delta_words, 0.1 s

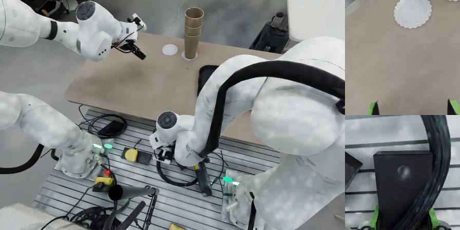R -26 842 237, 1 100 0, -95 1 30, 59. L -183 587 658, 28 86 43, 68 14 -72, 87. Camera 703, -2 89 45, 100 2 0

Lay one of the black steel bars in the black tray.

R left 1 tipaway 0 close 40
